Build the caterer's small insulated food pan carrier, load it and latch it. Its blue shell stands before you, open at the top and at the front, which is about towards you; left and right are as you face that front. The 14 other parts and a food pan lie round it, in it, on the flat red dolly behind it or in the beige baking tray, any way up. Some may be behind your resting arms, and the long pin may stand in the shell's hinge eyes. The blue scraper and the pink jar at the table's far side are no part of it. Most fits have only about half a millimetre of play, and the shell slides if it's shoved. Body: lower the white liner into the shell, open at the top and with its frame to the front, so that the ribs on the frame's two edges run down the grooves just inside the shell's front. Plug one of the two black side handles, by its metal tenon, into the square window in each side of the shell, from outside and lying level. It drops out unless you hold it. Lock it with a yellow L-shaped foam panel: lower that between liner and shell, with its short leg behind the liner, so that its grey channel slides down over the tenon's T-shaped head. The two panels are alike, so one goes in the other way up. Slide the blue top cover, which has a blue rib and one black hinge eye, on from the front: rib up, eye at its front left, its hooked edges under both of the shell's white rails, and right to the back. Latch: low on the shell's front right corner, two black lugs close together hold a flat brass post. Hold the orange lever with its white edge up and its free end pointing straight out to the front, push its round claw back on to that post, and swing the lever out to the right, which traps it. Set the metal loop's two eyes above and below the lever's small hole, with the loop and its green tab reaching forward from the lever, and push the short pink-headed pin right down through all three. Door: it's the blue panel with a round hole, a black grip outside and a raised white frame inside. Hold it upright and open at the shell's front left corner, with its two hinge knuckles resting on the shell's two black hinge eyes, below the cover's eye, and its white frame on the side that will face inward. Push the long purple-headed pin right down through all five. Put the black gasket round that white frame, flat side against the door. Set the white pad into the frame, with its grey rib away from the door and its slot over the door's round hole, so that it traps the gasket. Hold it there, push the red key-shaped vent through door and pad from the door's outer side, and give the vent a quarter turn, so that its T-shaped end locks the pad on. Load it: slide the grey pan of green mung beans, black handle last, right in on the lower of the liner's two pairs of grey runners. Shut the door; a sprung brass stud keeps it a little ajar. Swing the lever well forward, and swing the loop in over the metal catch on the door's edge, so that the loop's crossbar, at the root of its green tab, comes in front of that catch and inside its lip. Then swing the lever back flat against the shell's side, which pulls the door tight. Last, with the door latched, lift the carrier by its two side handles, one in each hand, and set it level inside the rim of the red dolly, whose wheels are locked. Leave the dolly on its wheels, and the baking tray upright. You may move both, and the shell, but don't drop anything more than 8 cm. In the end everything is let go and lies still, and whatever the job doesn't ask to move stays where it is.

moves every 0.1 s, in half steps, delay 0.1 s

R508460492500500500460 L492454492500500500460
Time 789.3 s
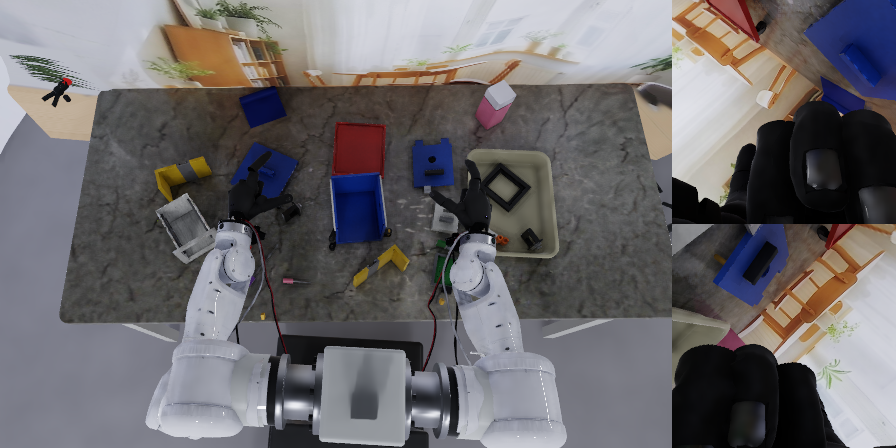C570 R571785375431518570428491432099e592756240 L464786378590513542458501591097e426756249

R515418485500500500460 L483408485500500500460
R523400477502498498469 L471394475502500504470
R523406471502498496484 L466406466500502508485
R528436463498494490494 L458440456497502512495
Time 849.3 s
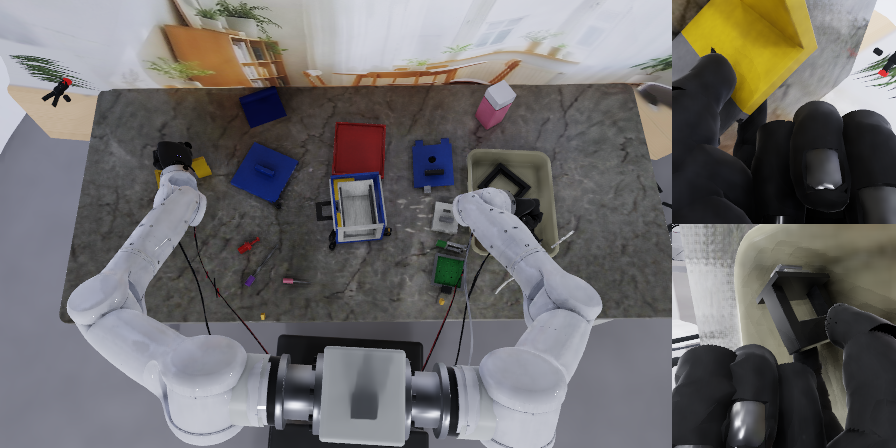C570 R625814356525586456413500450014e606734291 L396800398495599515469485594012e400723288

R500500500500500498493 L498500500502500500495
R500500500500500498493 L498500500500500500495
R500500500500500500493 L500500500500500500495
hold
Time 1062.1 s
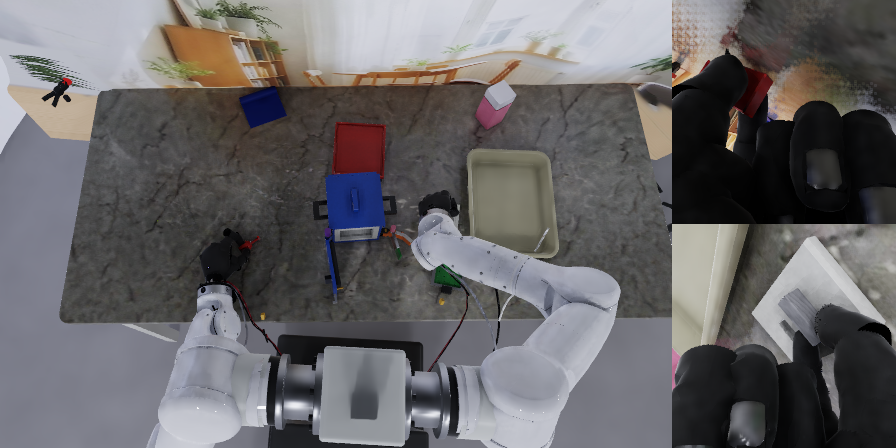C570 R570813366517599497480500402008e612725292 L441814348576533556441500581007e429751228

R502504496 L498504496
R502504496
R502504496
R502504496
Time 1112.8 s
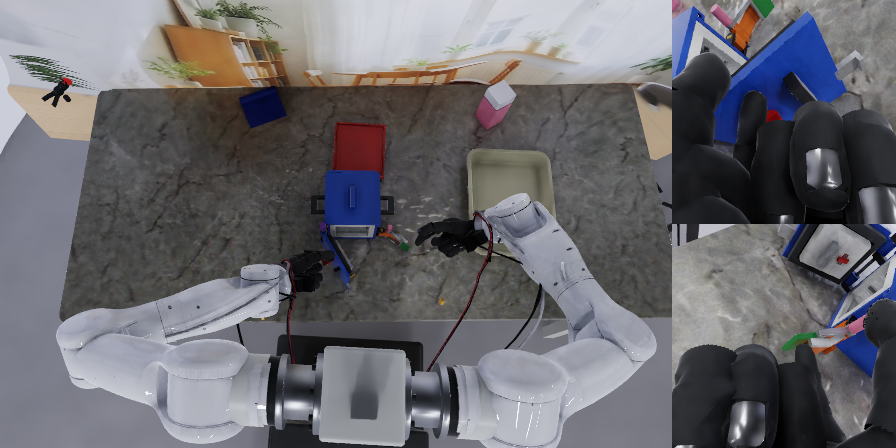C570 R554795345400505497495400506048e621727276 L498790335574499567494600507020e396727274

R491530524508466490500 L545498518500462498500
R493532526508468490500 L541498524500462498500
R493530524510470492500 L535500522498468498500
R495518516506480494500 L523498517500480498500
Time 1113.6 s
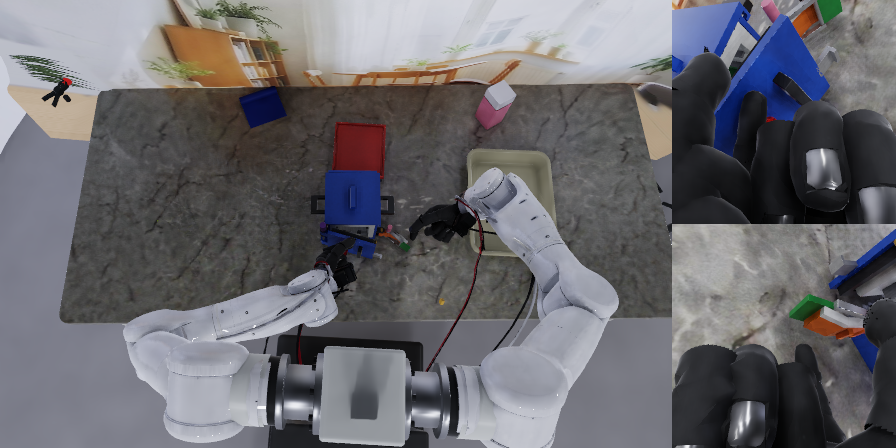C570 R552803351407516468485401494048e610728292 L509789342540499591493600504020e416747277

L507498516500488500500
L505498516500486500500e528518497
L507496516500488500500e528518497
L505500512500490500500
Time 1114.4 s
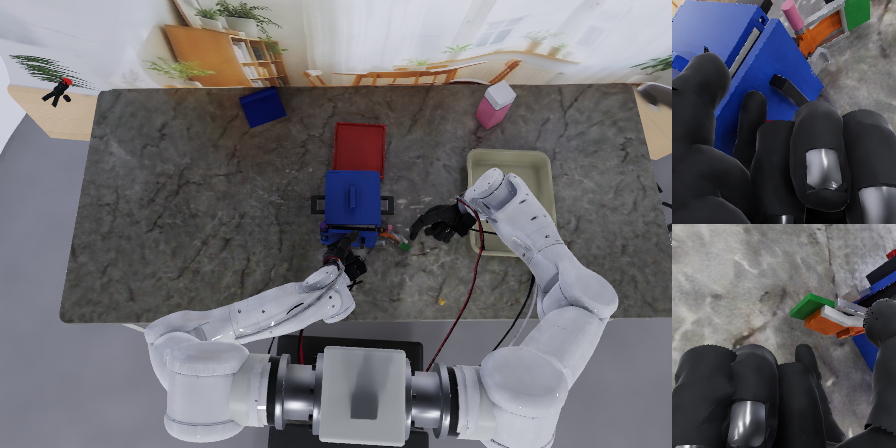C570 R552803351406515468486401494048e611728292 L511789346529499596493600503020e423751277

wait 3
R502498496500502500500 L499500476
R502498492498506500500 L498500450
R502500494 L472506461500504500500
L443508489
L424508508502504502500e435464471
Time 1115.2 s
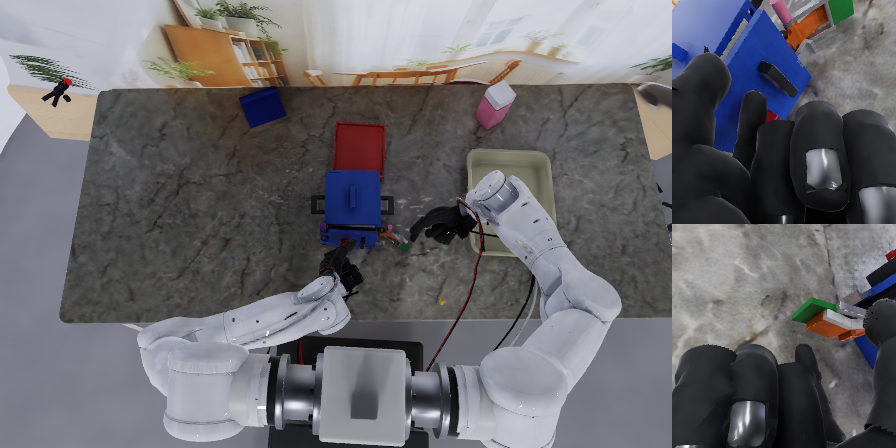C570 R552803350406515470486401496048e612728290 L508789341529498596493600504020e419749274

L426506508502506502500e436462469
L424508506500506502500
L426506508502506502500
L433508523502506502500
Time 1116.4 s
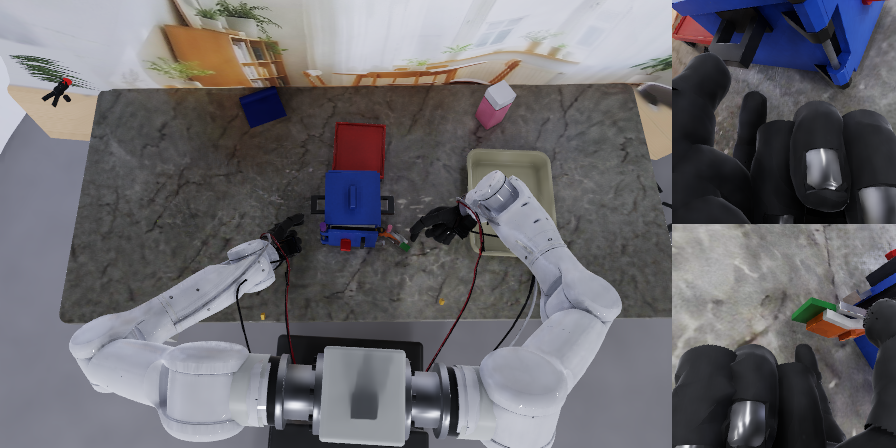C570 R552803350406515471485401496048e612728290 L478796360546498589495600504020e399732272

L492508532496506496500
L493502530
L497502522498502498500
L499502518498504496500
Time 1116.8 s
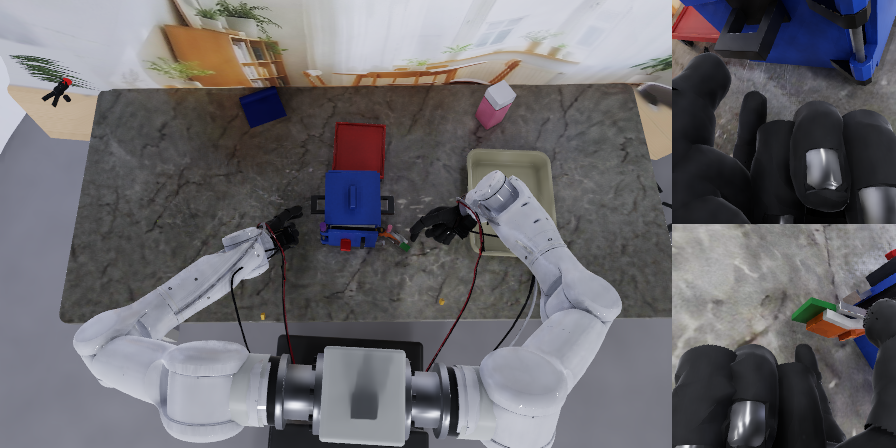C570 R552803350406515471485401496048e612728290 L477797366548500588498600502020e400733274

L497502516
L497502516500502498500
L499502516
L499500514498502498500
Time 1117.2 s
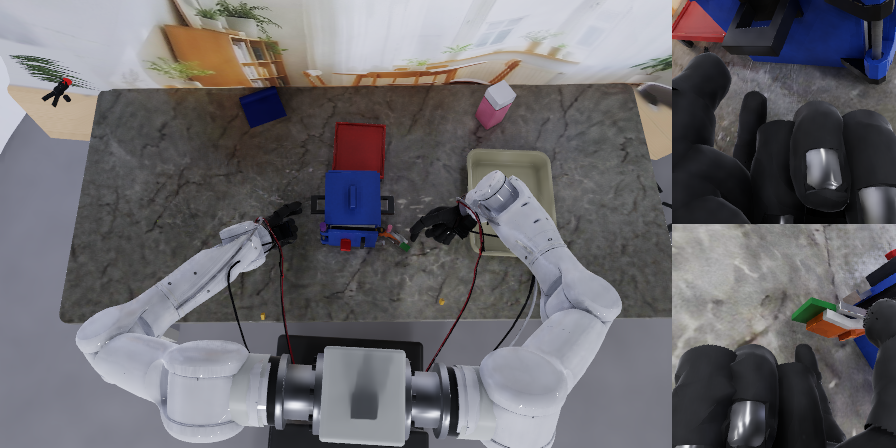C570 R552803350406515471485401496048e612728290 L476798369550499587499600501020e401733276

L500500508
L500498504
hold
hold
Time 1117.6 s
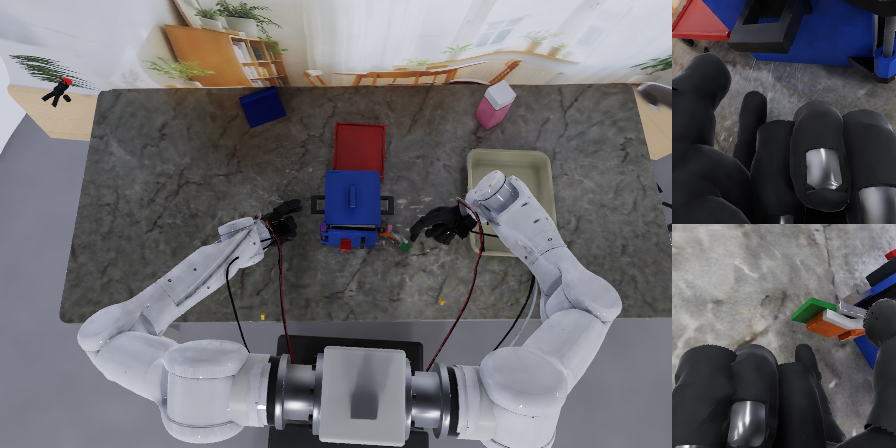C570 R552803350406515471485401496048e612728290 L476798370550500586500600500020e402734277

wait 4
R494512492502496504489 L522502501500502496500
R489522487502494506489 L536504502
R489526487500496506500 L536504500500500496500
R489518487 L528502501
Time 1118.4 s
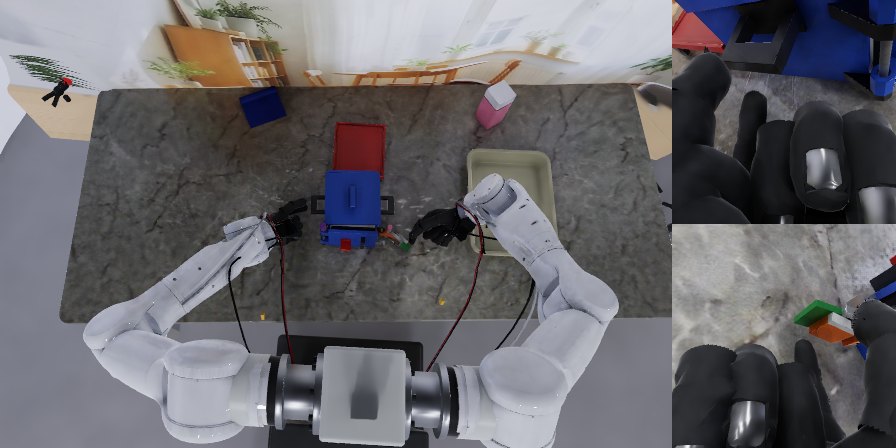C570 R551805349406513468489401494039e611729290 L480798371551499586502600500020e403735278

R489512487498498502500 L524502501
R489508488 L522502501
R492506490500498502500 L516500501
R496506492 L510500502
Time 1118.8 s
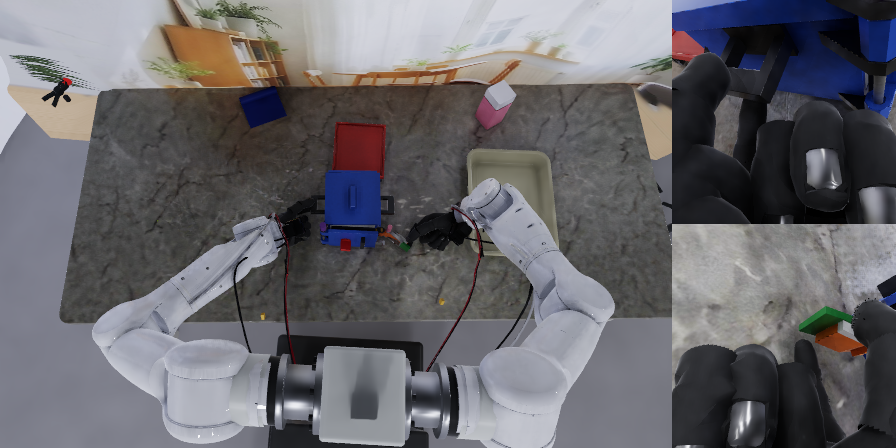C570 R549808347406511467490401494039e610731290 L485798371551498586503600500020e406737279

R494504490 L504500502
R491502488
R489502487
R494502490
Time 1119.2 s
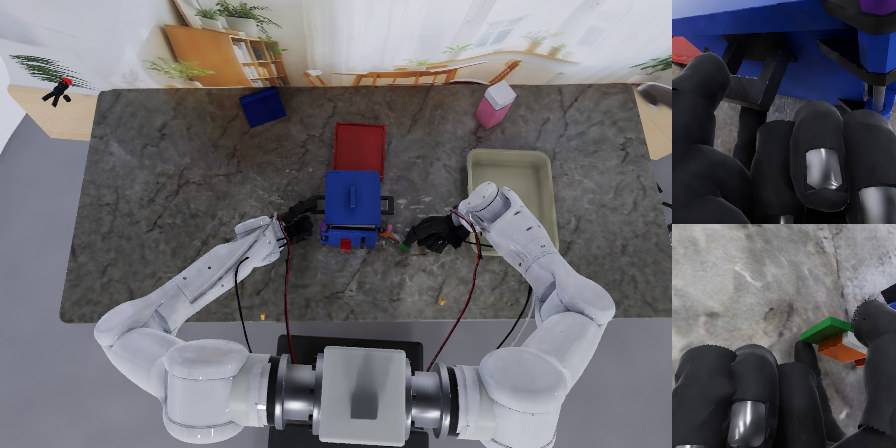C570 R547808345406511467490401494039e610731289 L486798371551498586503600500020e406738279

R498502494
hold
hold
hold
R500500498500500500462 L500500500500500500480
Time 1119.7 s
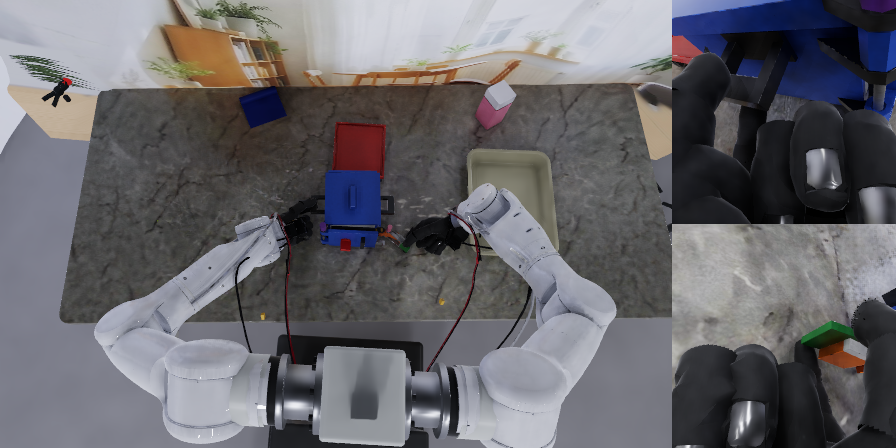C570 R547808344406511467491401494039e611731288 L486798371551498586503600500020e406738279

R500500498500500500462 L500500500500500500480
R500500500500500500473 L502500500500500500494
R500500500500500500473 L502500500500500498494
R500500500500500500473 L502500498500500498494
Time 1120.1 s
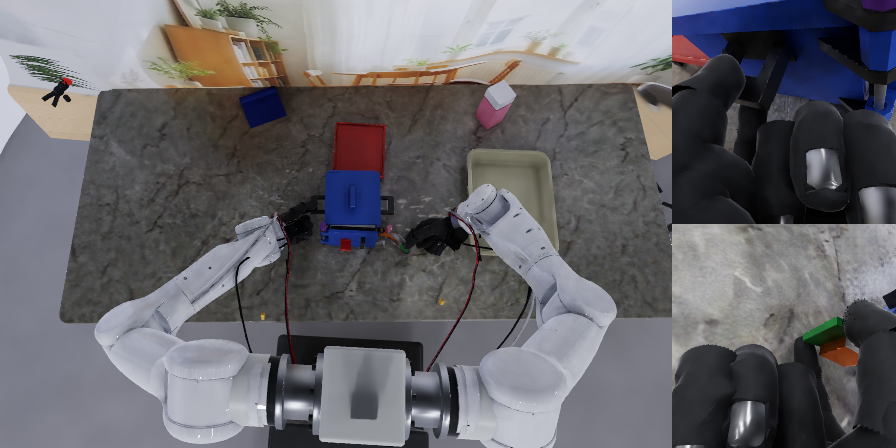C570 R547808344406511467491401494031e611731288 L486798371551498586503600500009e407738279

L500500498
hold
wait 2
R494500494500514500490
R487500489500530500490
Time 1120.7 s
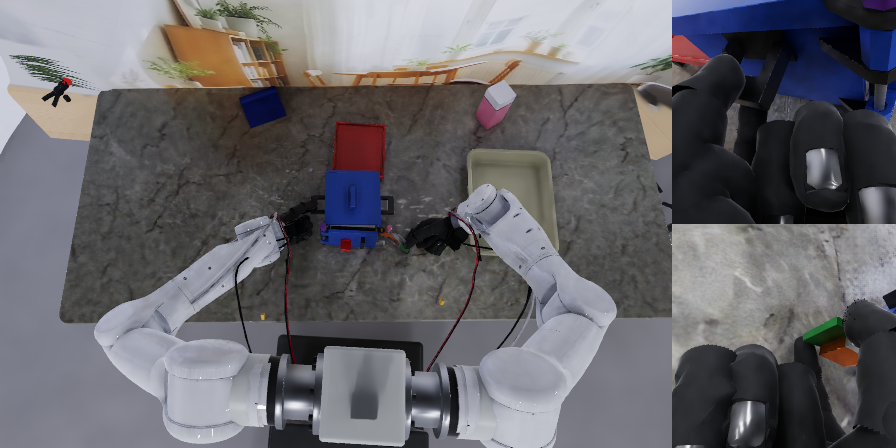C570 R546808344405511469490401494031e611732287 L486798371551498586503600500009e406738279

R485500479500534500490
R483500479500534500490
R483500479500534502490
R481500479500534502490
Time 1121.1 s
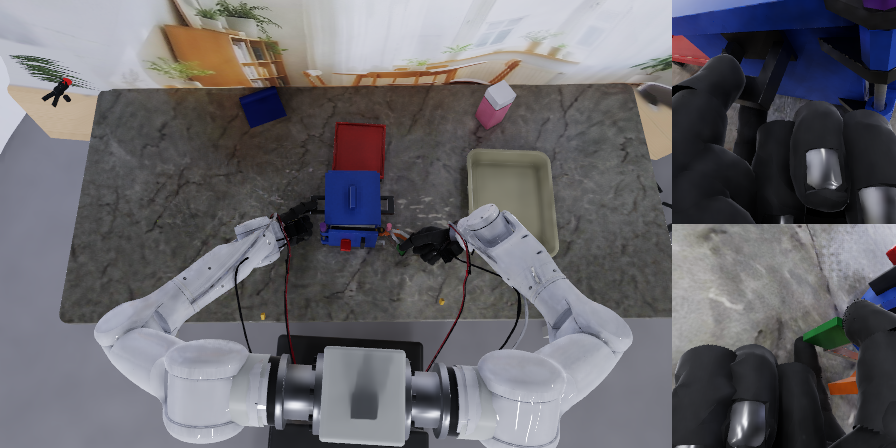C570 R543808342401511494489401496031e617734275 L486798371551498586504600500009e406738279

R481500481498534500490
R479500483498534500490
R477500485500534502490
R475500485500534502490
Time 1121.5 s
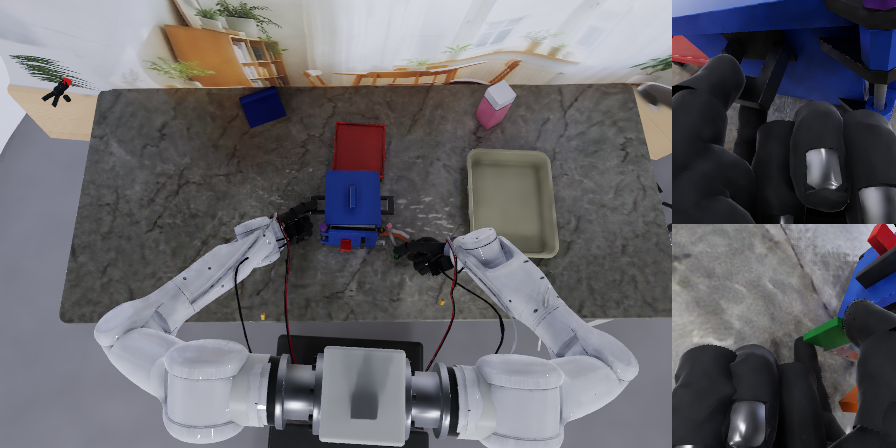C570 R540808340403511521488401500031e618737263 L486798371551498586504600500009e406738279

R475500487500534502490
R473500487500534502490e488518457
R473500489500534502490e482520461
R474498491500534500490
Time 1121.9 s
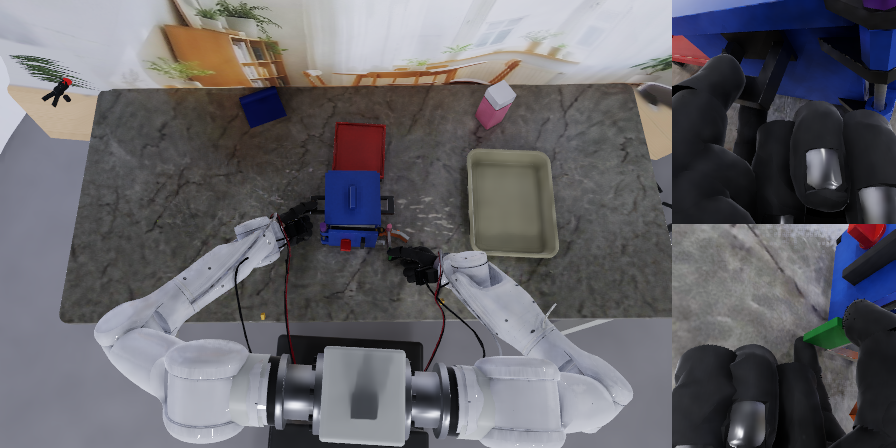C570 R536808339411511545489401502031e615742253 L486798371551498586504600500009e406738279

R472498493498536502490
R472498495498536504490
R474498499500534502490
R476500499500528502490
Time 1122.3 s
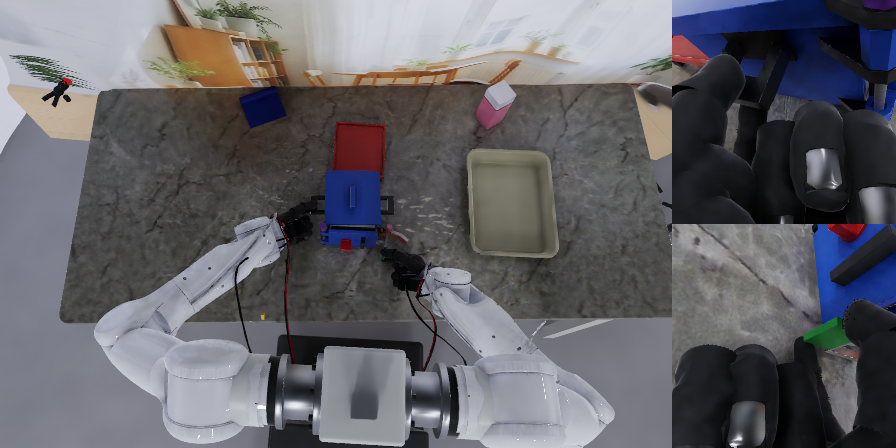C570 R531808338426511567490401505031e608747245 L486798371551498586504600500009e406738279

R482498499498520502490
R488498505498512502490
R492500510500508502490
R495500514500508502490
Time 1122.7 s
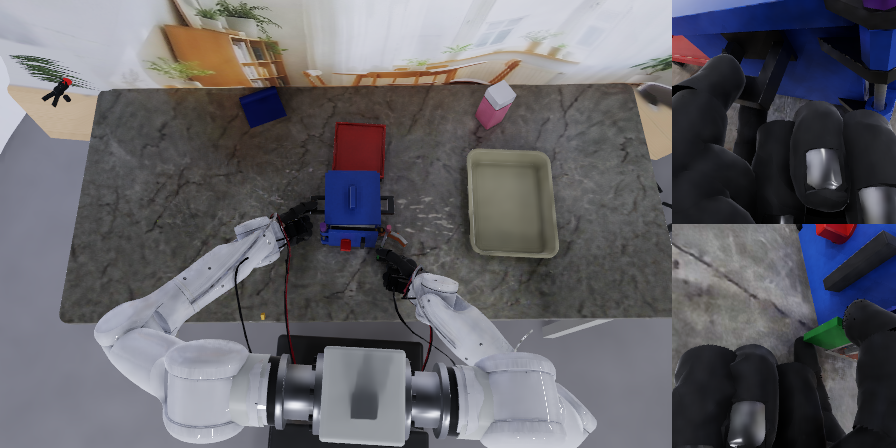C570 R529808339436511576491401507031e602751242 L486798371551498586504600500009e406738279

R497500514500506500490
R500500510
R502500506
R502500504
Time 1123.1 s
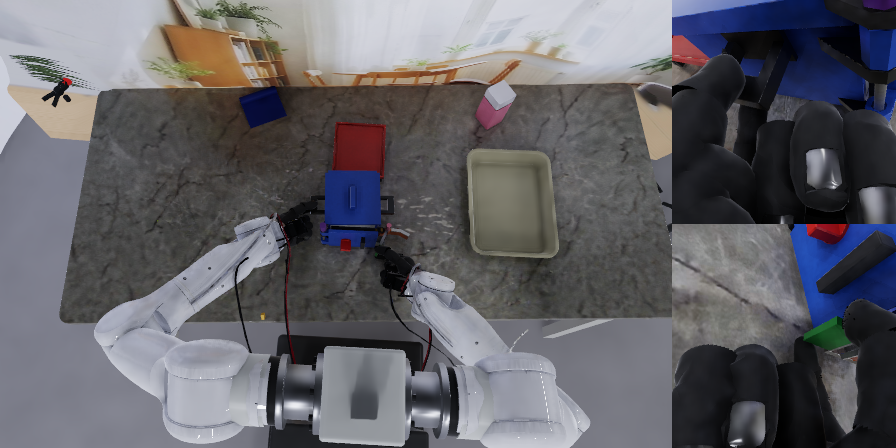C570 R528808340438511578492401507031e600752242 L486798371551498586504600500009e406738279

R502500504
R502500504
hold
hold
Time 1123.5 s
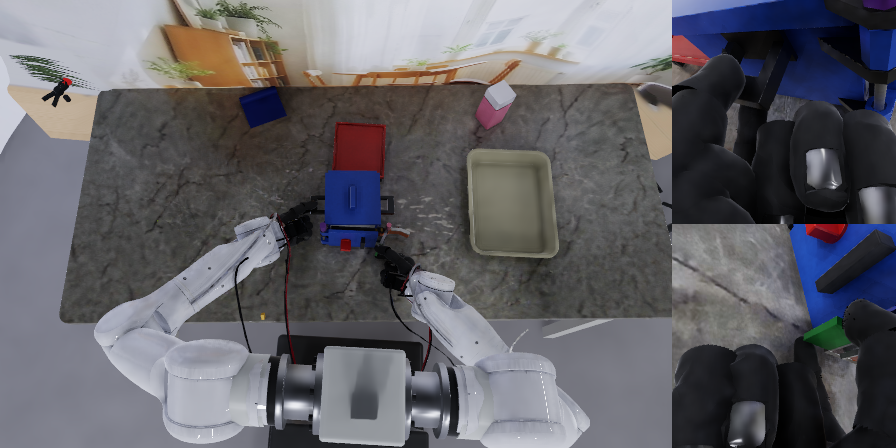C570 R528808341438511578492401507031e600752242 L486798371551498586504600500009e406738279

hold
R500500502500500500516
R500500502500500500516
R500500500500500500513
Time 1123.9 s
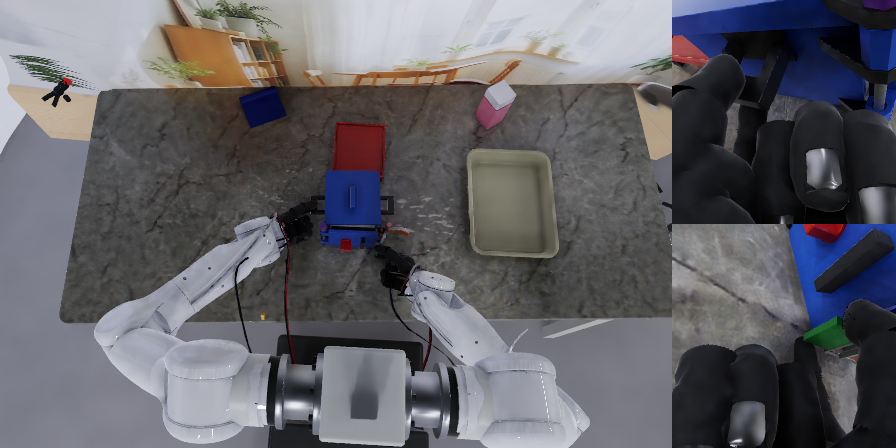C570 R528808341438511578492401507034e600752243 L486798371551498586504600500009e406738279

hold
hold
hold
hold
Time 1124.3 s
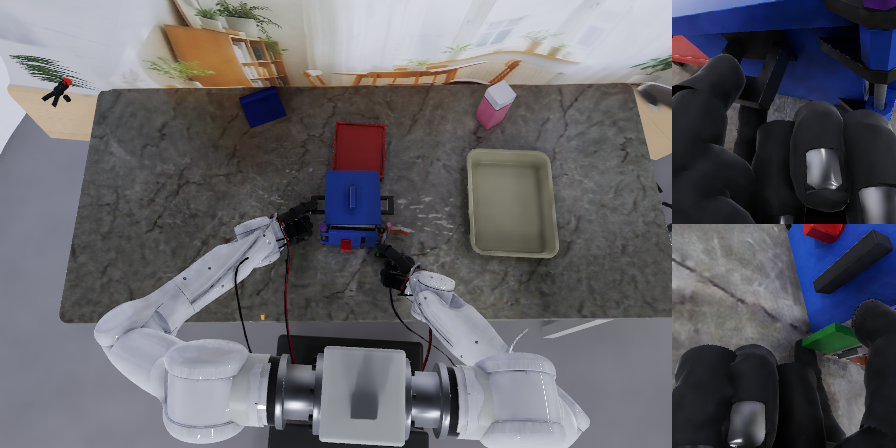C570 R528808341438511578492401507039e601752242 L486798371551498586504600500009e406738279

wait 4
R505500482
R508500468
R506500462
R506488456
R508474450
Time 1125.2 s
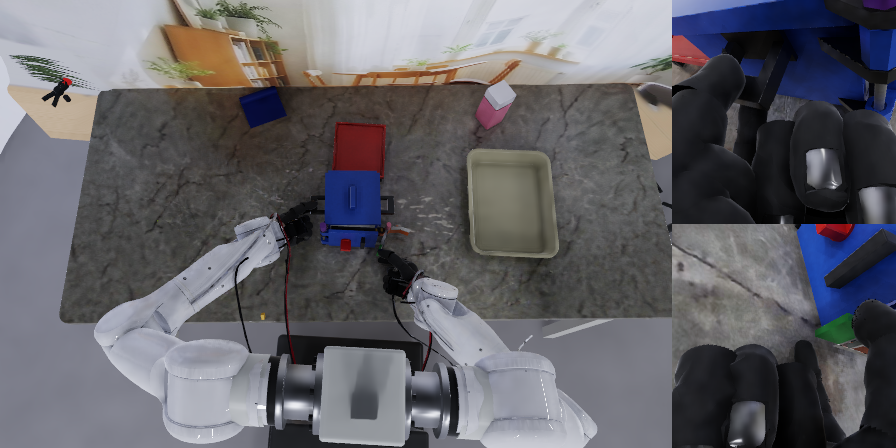C570 R530808336438511578491401507040e603750239 L486798371551498586504600500009e406738279

R504480466
R499494486
R498498496
R496498496
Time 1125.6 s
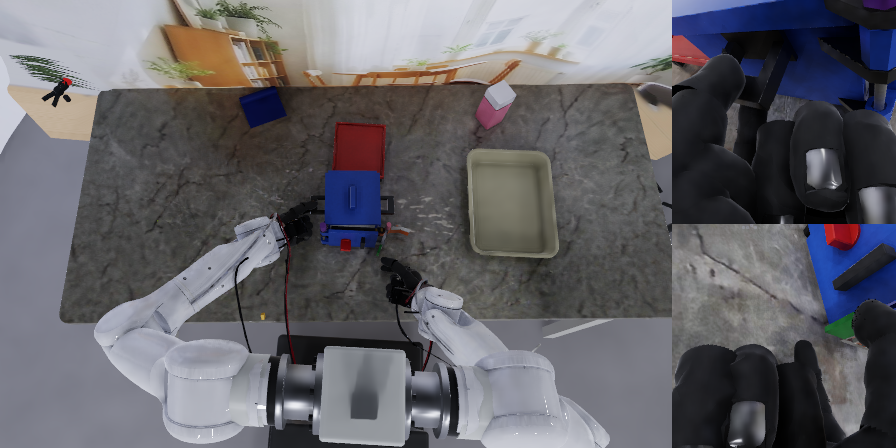C570 R531805331438511578491401507040e606748235 L486798371551498586504600500009e406738279

R496498496
R498498496
hold
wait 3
R511478485500500500536
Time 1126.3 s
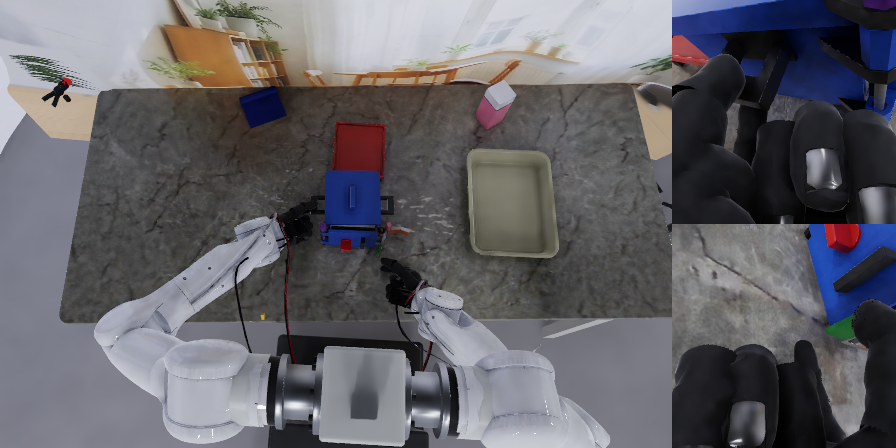C570 R531805331438511578492401507040e606747235 L486798371551498586504600500009e406738279

R525456469500500500536
R526464495498512510515
R519482527497524518500
R520486549497530522500
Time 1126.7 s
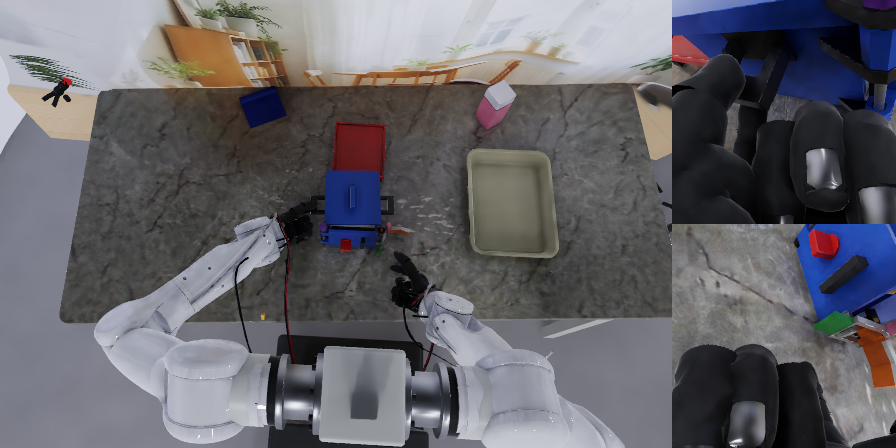C570 R534799329442508581497400508075e609744232 L486798371551498586504600500009e406738279

R523488557497530522500
R525486561497530520500
R525484563497530522500
R523484559497530522500
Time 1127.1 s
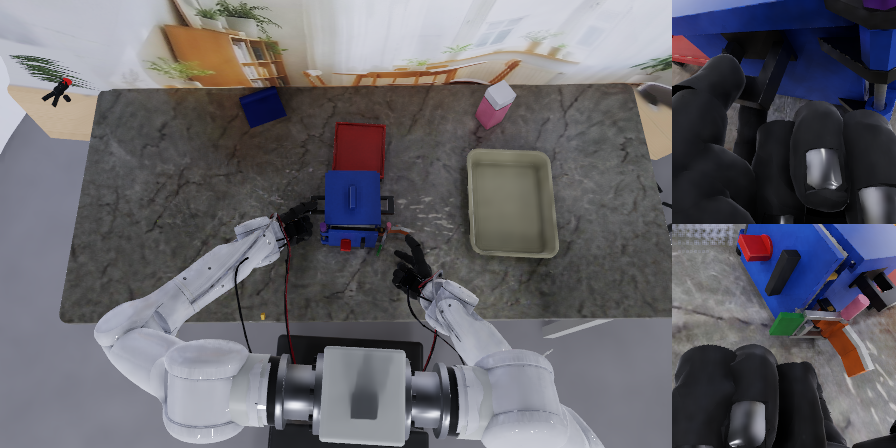C570 R538796340460503591516402510075e603749232 L486798371551498586504600500009e406738279

R523488553497530522500
R518492545499518514500
R516498541500506504500
R512500543500494500500
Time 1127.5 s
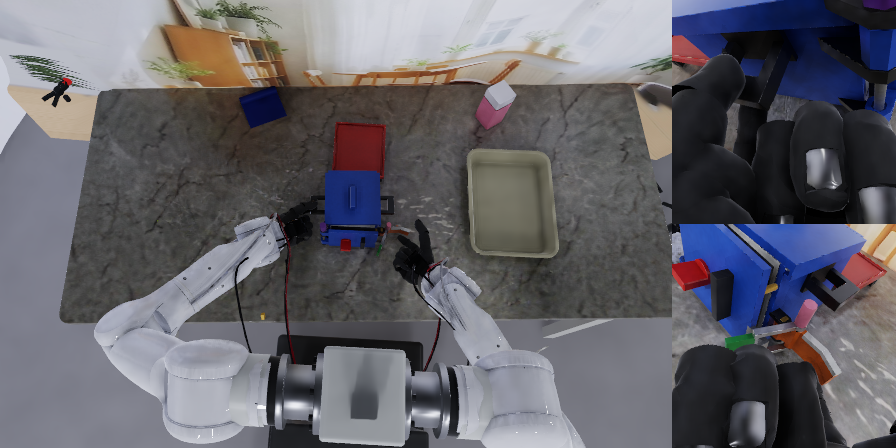C570 R542794349474500597530405508075e597752234 L486798371551498586504600500009e406738279

R506500546500486500500
R502498548502484498500
R496498546502484498500
R486498543502484500500
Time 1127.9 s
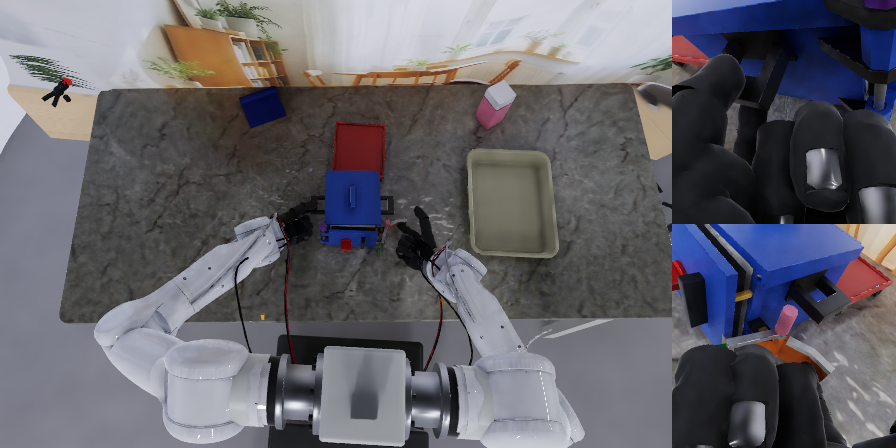C570 R542794357465500594529405511075e598753243 L486798371551498586504600500009e406738279

R482498541500484500500
R489498525500490500500
R487496521502492498500
R479500517500490498500
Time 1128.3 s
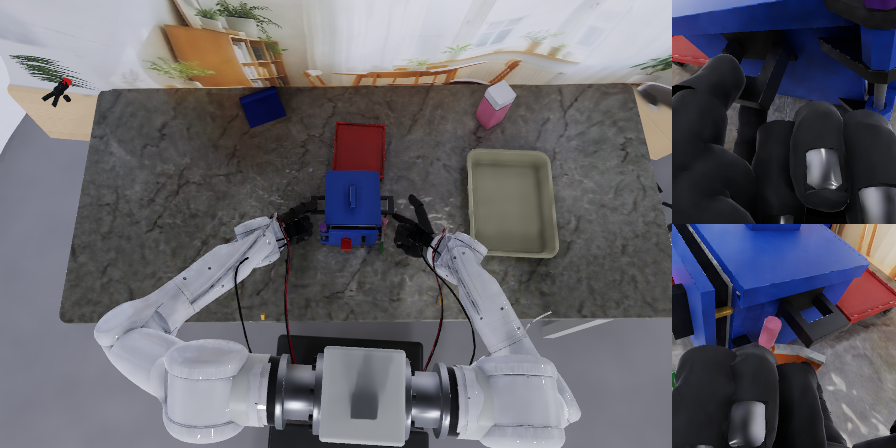C570 R539794363456500590528405514075e598754251 L486798371551498586504600500009e406738279

R479498517500490500500
R488498511500494500500
R488500509500494500500
R484502507500494500500
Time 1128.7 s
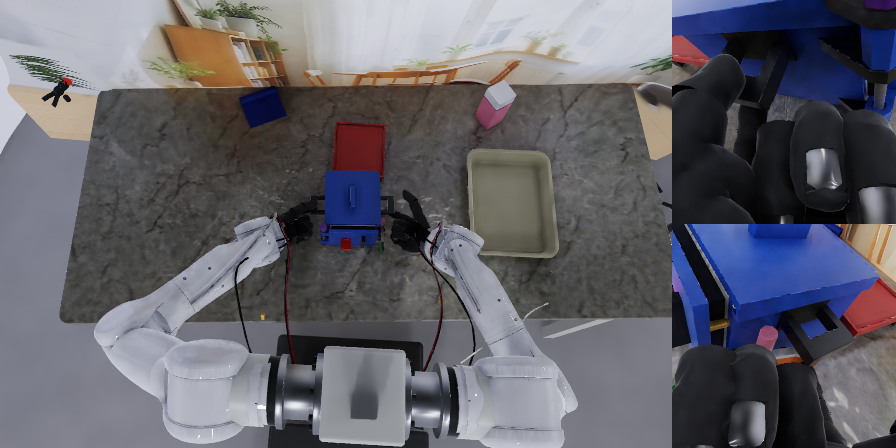C570 R536794366451500587526405515075e598754255 L486798371551498586504600500009e406738279

R484500507500494500500
R484500507500492500500
R484500507500492500500
R488500505
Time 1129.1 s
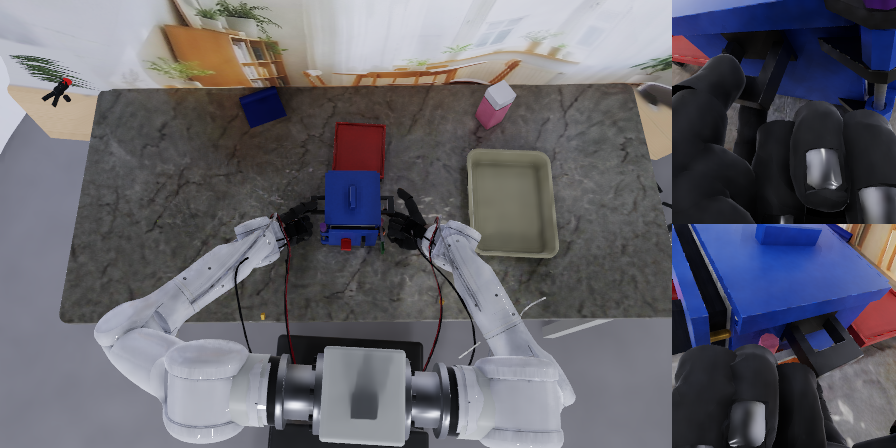C570 R533794367447501585525405517075e597754257 L486798371551498586504600500009e406738279

R490498502
R492498502
R492498500
R492498500
R492498500
R492498500
R492498500
R492498500
R492498500
R492498500
R492498500
R492498500
R492498500
R516498499
R536498500
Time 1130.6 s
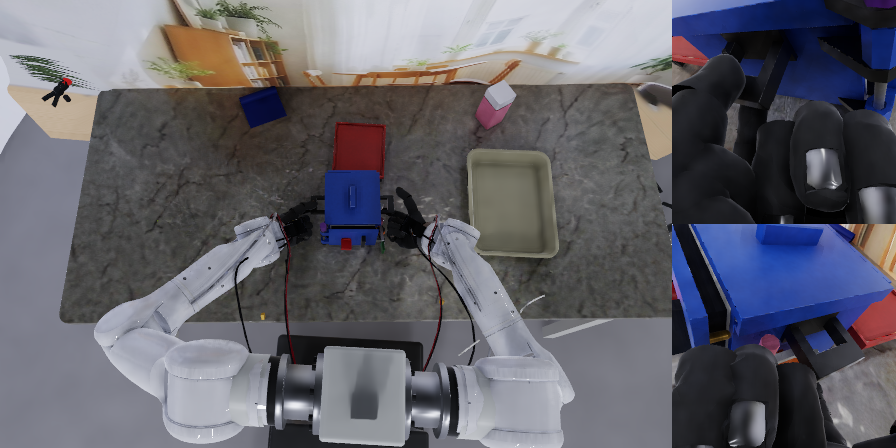C570 R533794367446501584525405517075e597754258 L486798371551498586504600500009e406738279

R534502500
R526508503506502490500
R526514505513504481500
R524514505513504479500
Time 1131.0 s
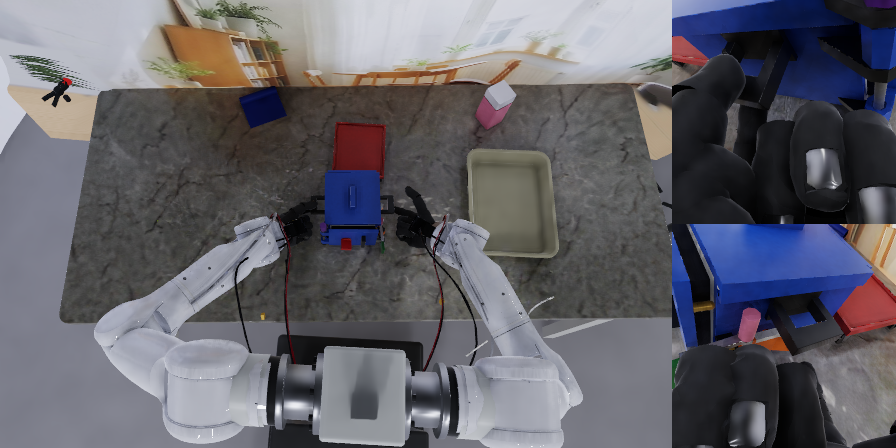C570 R539794368447500585520403513075e600753257 L486798371551498586504600500009e406738279

R518512501509502484500
R514508501507502486500
R508506500504500492500
R506506498504500494500
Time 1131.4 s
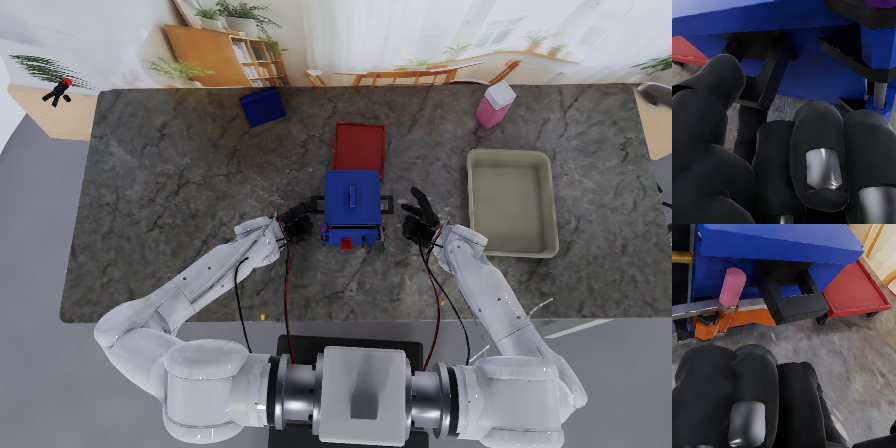C570 R543796369449500586509401506075e601752256 L486798371551498586504600500009e406738279

R510506502506502492500
R510508502506502490500
R510508502506502490500
R510508500506502492500
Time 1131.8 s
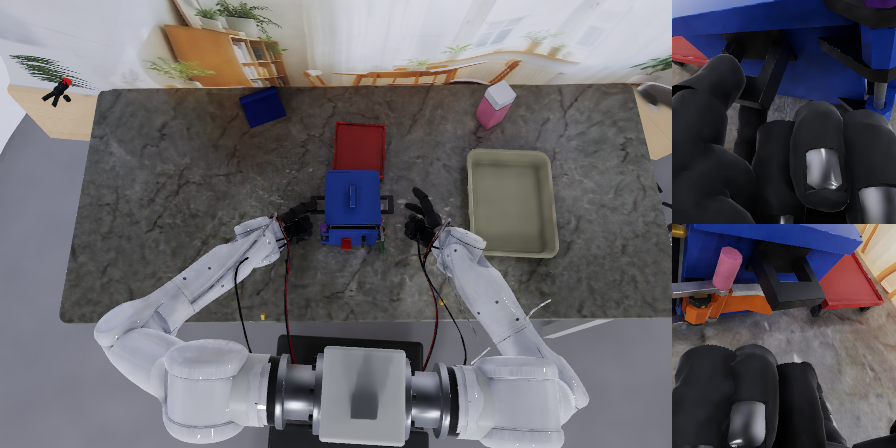C570 R546797370450499586503400501075e602752255 L486798371551498586504600500009e406738279

R504506498
R500504498
hold
hold
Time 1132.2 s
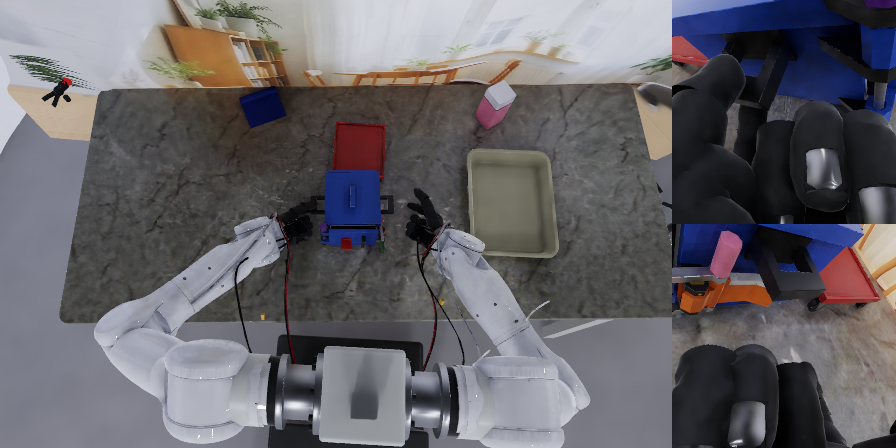C570 R547798369450499587500400499075e602752255 L486798371551498586504600500009e406738279

R484502501498498502460
R472504501498498504460
R468502504500498504466
R476502503500500504483
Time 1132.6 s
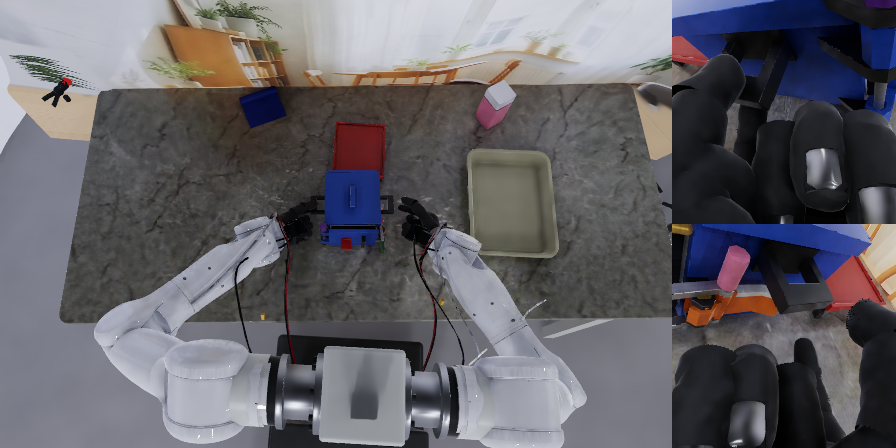C570 R543798369449499586502400500029e601752256 L486798371551498586504600500009e406738279

R480500503500500502495
R482500503
R484500503
R486500503
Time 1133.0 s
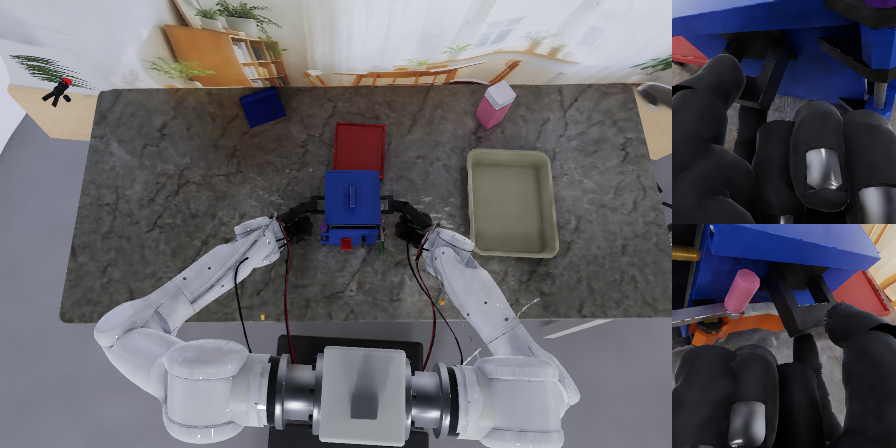C570 R539798370449498586503400500016e598754257 L486798371551498586504600500009e406738279

R486500503
R488500503
R492500502
hold
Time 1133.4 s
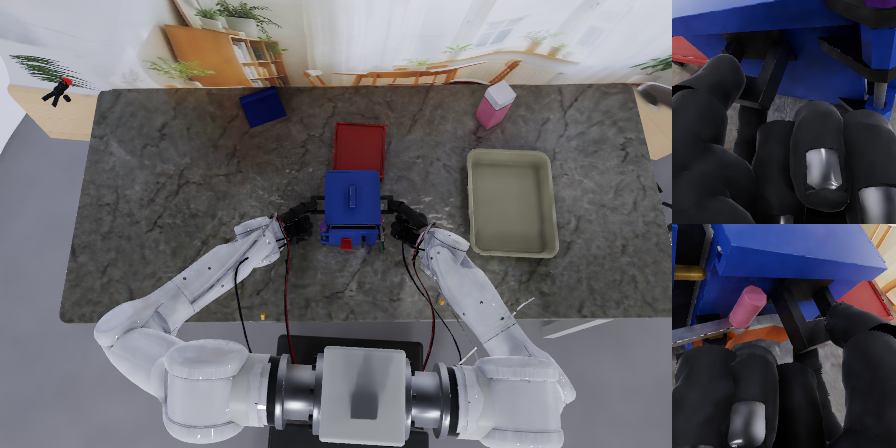C570 R537798370449498586503400500016e597754257 L486798371551498586504600500009e406738279

hold
hold
R500500502500500500484
R500500502500500500484
